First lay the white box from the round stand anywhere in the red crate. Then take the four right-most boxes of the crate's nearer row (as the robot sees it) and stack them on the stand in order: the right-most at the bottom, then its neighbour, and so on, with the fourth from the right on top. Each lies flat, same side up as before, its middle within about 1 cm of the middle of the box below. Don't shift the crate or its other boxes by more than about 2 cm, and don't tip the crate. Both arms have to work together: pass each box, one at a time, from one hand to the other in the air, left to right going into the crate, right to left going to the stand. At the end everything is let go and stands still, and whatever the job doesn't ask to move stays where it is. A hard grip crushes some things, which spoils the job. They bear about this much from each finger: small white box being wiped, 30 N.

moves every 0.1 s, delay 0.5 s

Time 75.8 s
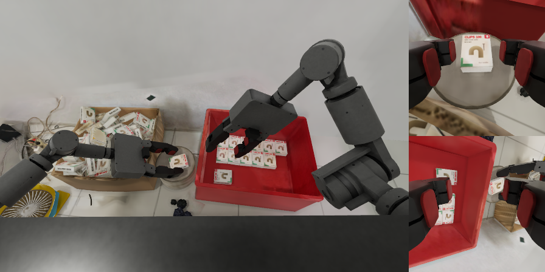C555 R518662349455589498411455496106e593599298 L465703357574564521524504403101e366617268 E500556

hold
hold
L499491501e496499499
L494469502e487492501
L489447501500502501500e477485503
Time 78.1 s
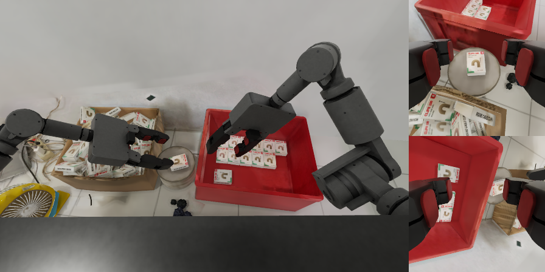C555 R519666350456590498411456485106e594599299 L458675354572567518521504402106e354608270 E500556

R531537509508480493500e509503498
R535538508507480493500e509503498
R538538508506479493500e509502498
R540537508506479492500e508502499
R542536508506479492500e509502498
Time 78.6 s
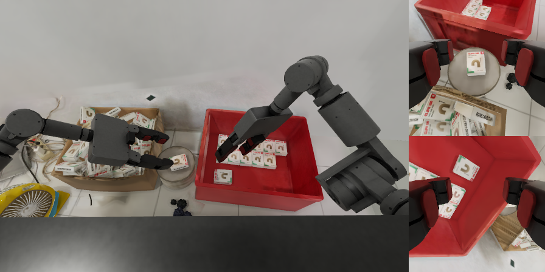C555 R528679353464593498415467459106e597599298 L458676354572567518521504402106e354608270 E500556

R544535507505479492500e509502498
R545532506504479492500e508502498
R543529505504480492500e507502498
R542527504503481493500e507502498
R540524502502483493500e506501498
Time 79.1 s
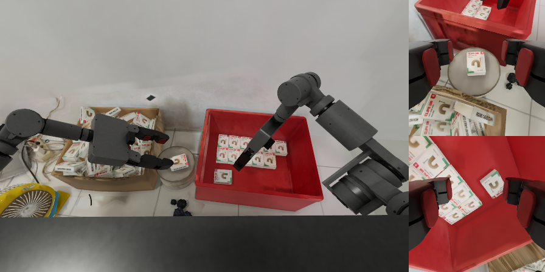C555 R548700358478598500437486424106e601600298 L458675354572567518520504402106e354608270 E500556

R536520502501485494500e505501499
R531516502501487495500e504501499
R525513501501490496500e504501498
R519509501501492497500e503501499
R511506500500495498500e501500500
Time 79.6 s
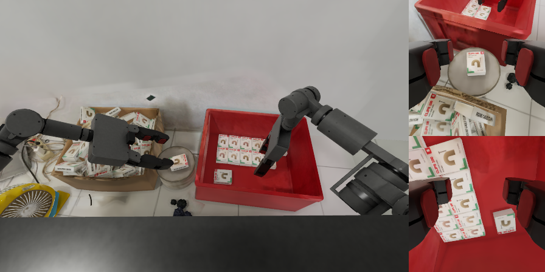C555 R570715361492600501467498406106e605601297 L458675354572567518520504402106e354608270 E500556

R505503500e499499501
hold
hold
hold
hold
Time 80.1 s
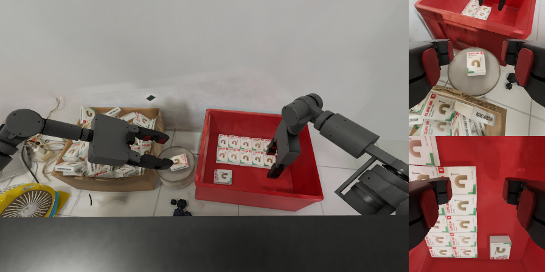C555 R583722362499600502486502401106e607601296 L458675354572567518520504402106e354608270 E500556

R500506500
R499512501
R498514501
R498508500
R499506500
R500507500
R499507500
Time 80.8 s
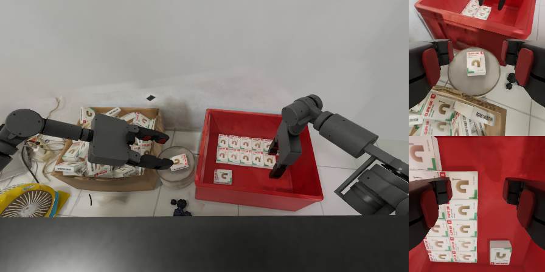C555 R585724363501600502487502401106e607601296 L458675354572567518520504402106e354608270 E500556

R499507500
R499505500
R499502501
R500501493
R501501487
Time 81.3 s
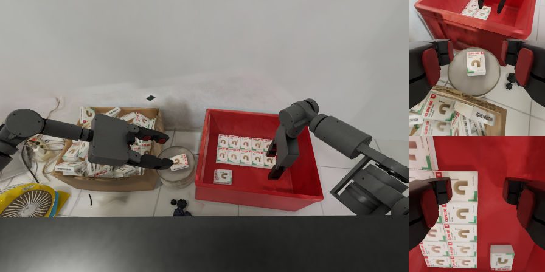C555 R585728363501600502487502401106e604601296 L458675354572567518520504402106e354608270 E500556

R502502483
R503501485 B500501505
R503501485 B500501506
R502501485499501500500
R501502485
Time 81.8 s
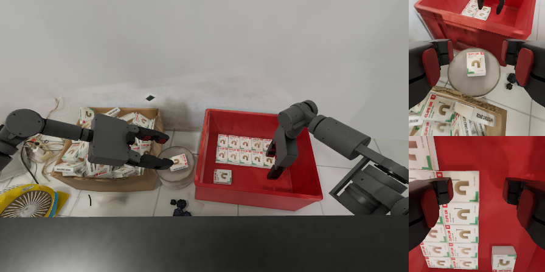C555 R584729363501600503487503401106e604602296 L458676355572567518520504402106e354608270 E500556

R500501486
R500501487499500499500
R500501489e502504496
R500501490
R500501491
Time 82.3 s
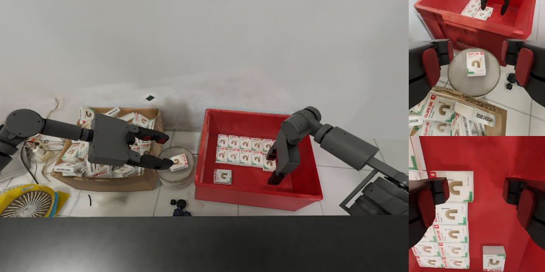C555 R584729356500600503488503401106e611607290 L458676354572567518521504402106e354608270 E500556

R501501491
R501500492
R501500494
R501501496
hold
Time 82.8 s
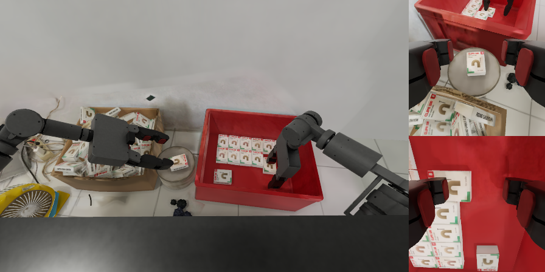C555 R583729351500600502488502401106e613609287 L458676354572567518520504402106e354608270 E500556

R500495499
R500489499
R501486499
R500490500
R500496500
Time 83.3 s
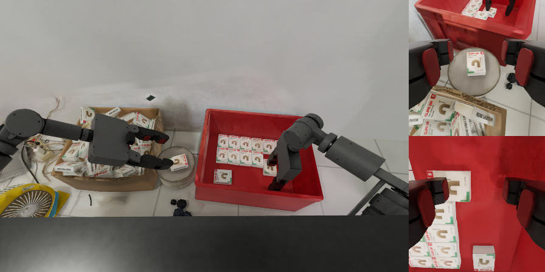C555 R583729349500600502488502401106e615610285 L458676354572567518520504402106e354608270 E500556

hold
hold
hold
R501500504e497497505
R501501515e491492512
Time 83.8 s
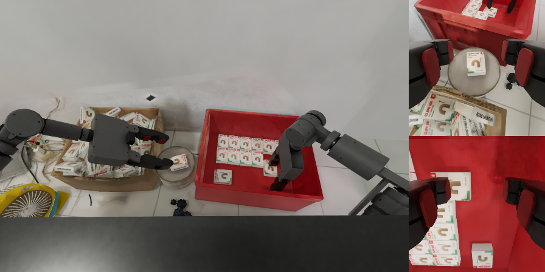C555 R584725347501600501487501401106e616610286 L458676354572567518520504402106e354608270 E500556

R502501527e484486519
R502499532e480483522
R503497529e481484519
R502497520e487489512
R500498509e495496505
R499499502
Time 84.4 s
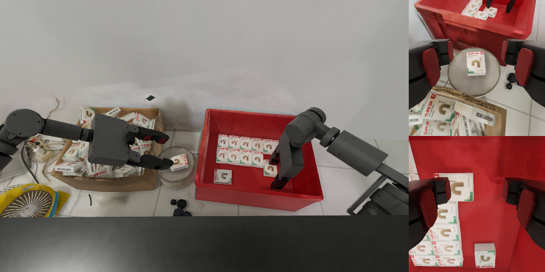C555 R585725351501600500486501401106e614608288 L458676354572567518520504402106e354608270 E500556

hold
hold
hold
R497505502501500503500
R495509505501500505500
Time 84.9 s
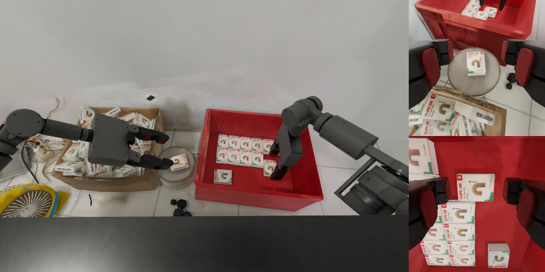C555 R587724361502600501487501401106e607602295 L458676354572567518520504402106e354608270 E500556

R497512503500500503500
R499513501
R499510501
R498509501
R500510500
R499510500
R500506500
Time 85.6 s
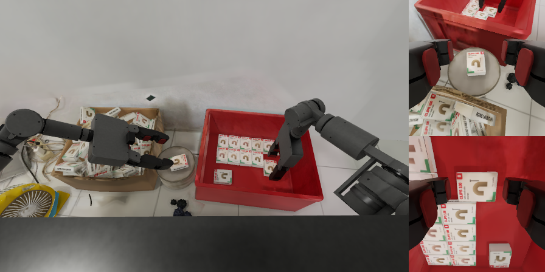C555 R586728362497600501487501401106e607602295 L458676354572567518520504402106e354608270 E500556

R499502500
hold
R500500500500500500460
R500500501500500500460
R500501501500500500460
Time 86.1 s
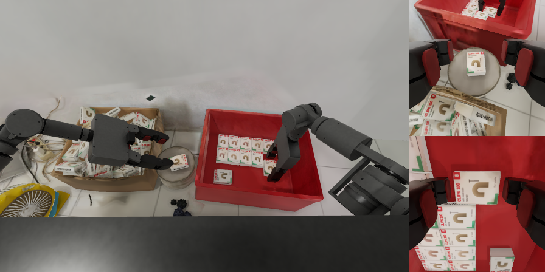C555 R585733362497600501487501401106e603601296 L458676354572567518520504402106e354608270 E500556

R500501500500500500460
R500500500500500500460
R500500500500500500460
R500500500500500500460
R501494500
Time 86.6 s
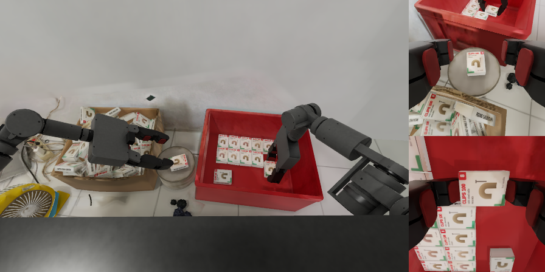C555 R585733362497600501487501401061e603601296 L458676354572567518520504402106e354608270 E500556

R500489500
R501487499
R501486500
R501486500
R500487500
R501493499
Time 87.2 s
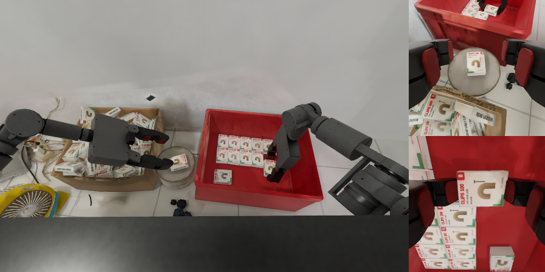C555 R584731362496600501487501401059e604601296 L458676354572567518520504402106e354608270 E500556

R501498499
hold
hold
hold
R498499500e501501499
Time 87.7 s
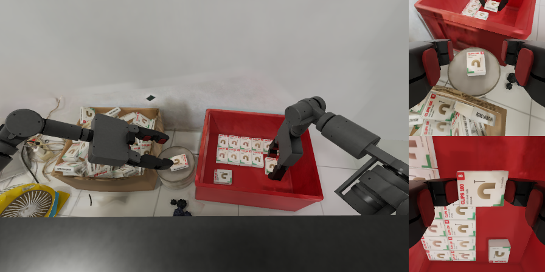C555 R584725362496600501487501401059e608602296 L458676354572567518520504402106e354608270 E500556

R491497500500503501490e500502499
R482493500500506503490e497502499
R475489500500509504490e495502499
R467486499499511505490e492502500
R461483498498513505490e489501501
R457479497498515506490e487502500
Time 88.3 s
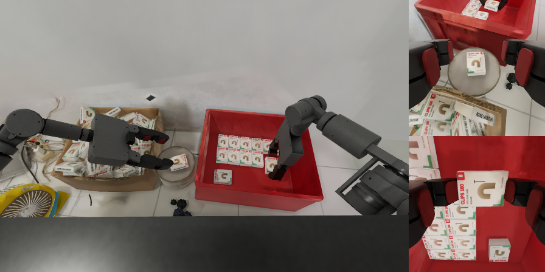C555 R584724362496600501486501401059e608602296 L458676354572567518520504402106e354608270 E500556

R454475498498517507490e487503499
R453472497497519507490e486502499
R452470495496520507490e484502499
R453468495495520508490e483502499
R455467494495521508490e483502498
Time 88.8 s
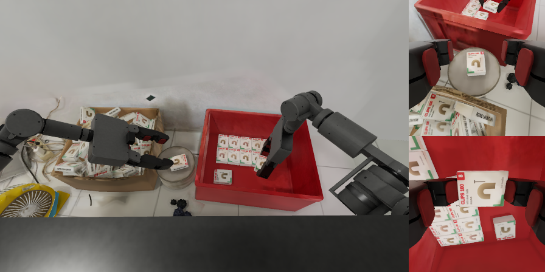C555 R568717361489599501467497406059e604602295 L458676354572567518520504402106e354608270 E500556

R457466493494522508490e483503497
R460466492493522508490e482502497
R464468491492522507490e482501497
R467469491492521507490e483501497
R471471491492520507490e484501497
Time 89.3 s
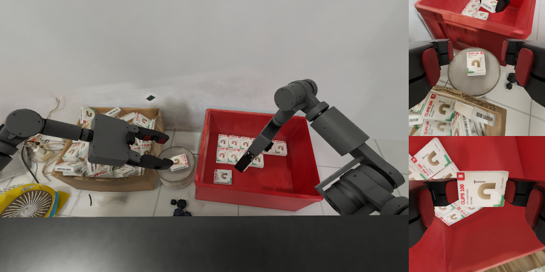C555 R544702359476597501436485424059e596603295 L458676354572567518520504402106e354608270 E500556

R475473491491519506490e485500497
R479476490491518505490e485499497
R482479491492516504490e487501496
R486483492493513504490e490501497
R489487493494510503490e492501497
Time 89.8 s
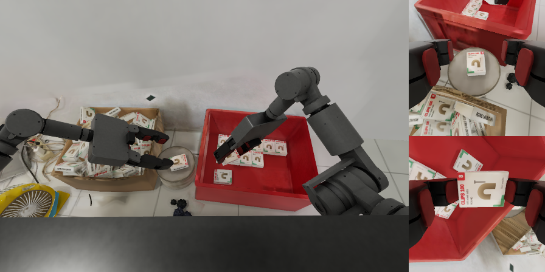C555 R525685355463593501416467458059e588604293 L458676354572567518520504402106e354608270 E500556

R492490496496508502490e494500498
R495494498498504502490e496501498
R498498499e499501499
hold
hold
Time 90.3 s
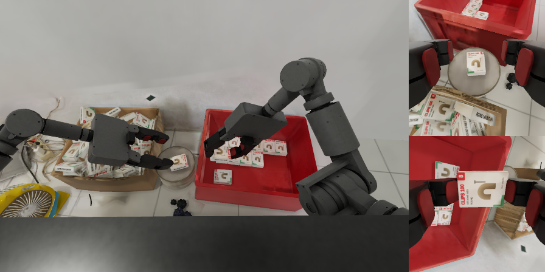C555 R515674350455589499411456489059e581604292 L458676354572567518520504402106e354608270 E500556

hold
hold
L506501499499500500500e504502503
L522503497496501500500e514504512
L542503494494503501500e528504526
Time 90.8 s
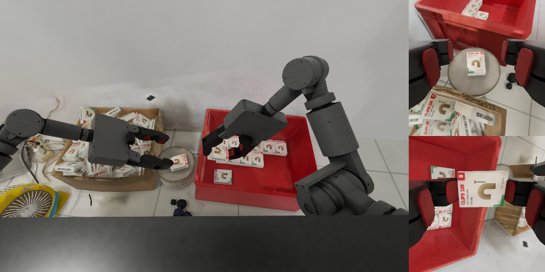C555 R514672350453588499412453496059e580604291 L458676354572567518520504402106e355608271 E500556

L559501491493505503500e542502537
L569497488492507505500e554496545
L572492487494509509500e563487550
L568487489498509512500e568477548
L558483493501508515500e568469543
L546480498504507516500e565463535
L534478503507505514500e555464525
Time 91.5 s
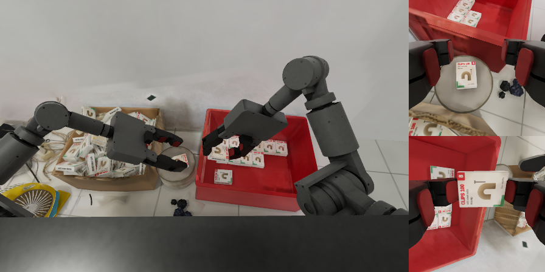C555 R514672350453588499412453496059e580604291 L476677351570571508515495401106e368608282 E500556

L523481506507503511500e542470516
L513488506505502507500e526480509
L505494503503501503500e511491503
hold
hold
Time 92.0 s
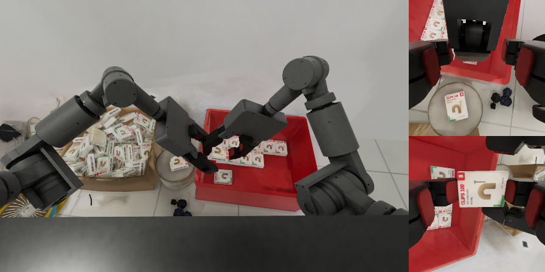C555 R514672350453588499412453496059e580604291 L507670346552585498503496400106e399596303 E500556

hold
hold
L499501500499499500460
L499501500500499500460
L500500500500500500460
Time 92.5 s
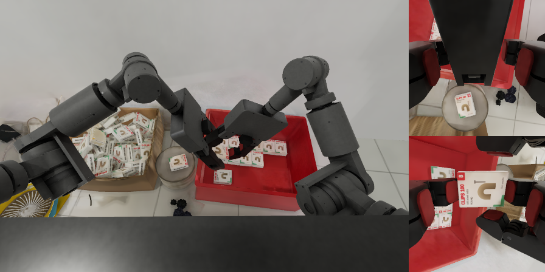C555 R514672350453588499412453496059e580604291 L511665348544590502500503400106e410588307 E500556

L500500500500500500460
L500500500500500500460
L500501500500500500466
L500500500500500500467
L500500500500500500467
hold
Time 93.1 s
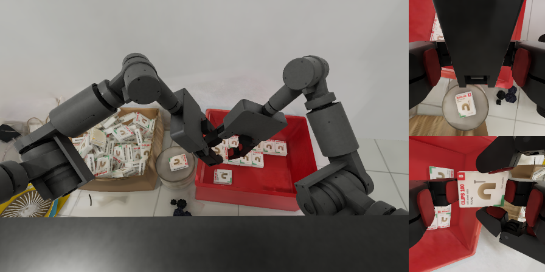C555 R512671349452588500412452495059e580604291 L511666349544590503501503400049e410588307 E500556

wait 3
R499500500500500500540
R498499500500500500540
R498499500500500500540
R496498500500501500515e513498505
R497498500500501500531e517498507
R497499499499500500505
R500494500
R504489500
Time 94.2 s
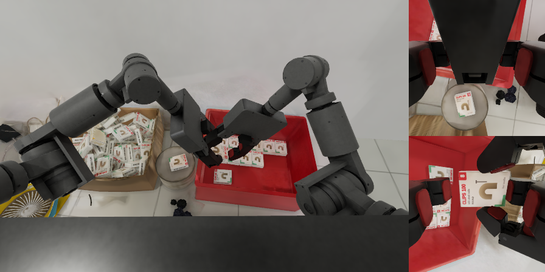C555 R512671350452588500412453495091e580604291 L510666349544590503501502400043e410588307 E500556

R505487500e517496508
R505487500e521495509
R507487500
R506486500
R505486500
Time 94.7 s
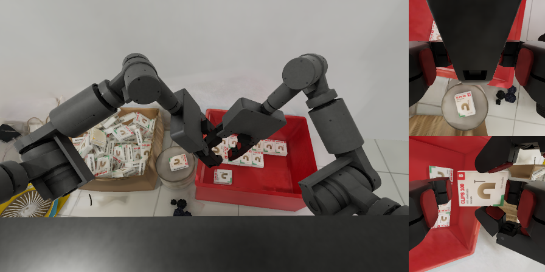C555 R512670349454589499412454495106e584603294 L511666348544590503501502400042e410588307 E500556

R504489500e513495506
R501495500e512497504
hold
hold
hold
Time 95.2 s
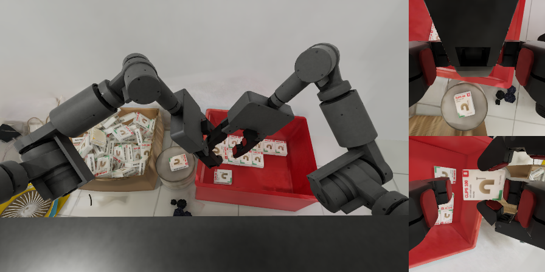C555 R517663350454589499411454495106e590600297 L511666348544590502501502400042e410588307 E500556

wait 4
L499504498498500498490e494506498
L494512494495499491490e476523490
L483519495493497482490e451542476
L465524502494493477490e433552459
L442522515498489478490e425550444
L423518524504486482490e425538436
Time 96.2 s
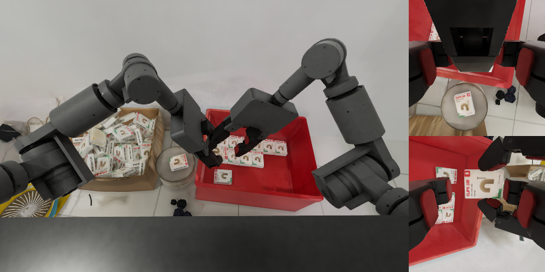C555 R518662349454589499411454496106e593599299 L511666348544590502501502400041e407590305 E500556

L414514527509486488490e431524435
L422510520510489494490e447511445
L448503512508494498490e468503466
L479501503503498500490e487500487
L497500500
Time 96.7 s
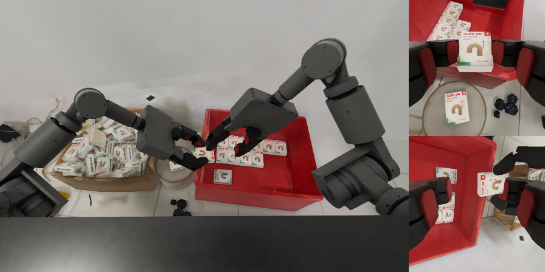C555 R518661349454589499411454496106e593599299 L493675352571570505511495401041e382608289 E500556

hold
hold
hold
hold
L501511501e503503498
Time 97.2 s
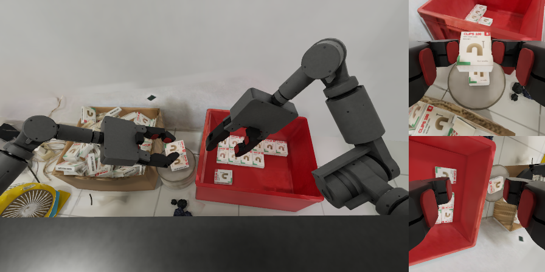C555 R518661349454589499411454496106e593599299 L466678358574563522524505403041e362614269 E500556

L502536500499500498490e511509496
L502554496499500497490e516512494
L502547493e513510494
L503521496e506505497
L502503500
L500500501
hold
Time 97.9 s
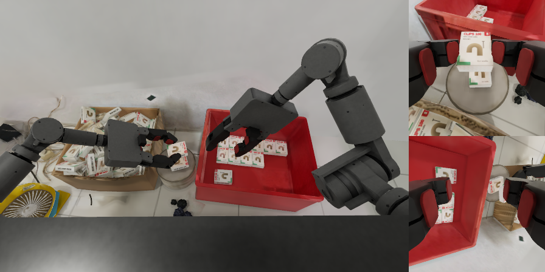C555 R518661349454589499411454496106e593599299 L467686359576562522524505403041e364615269 E500556

hold
hold
hold
L500502500
L499503499
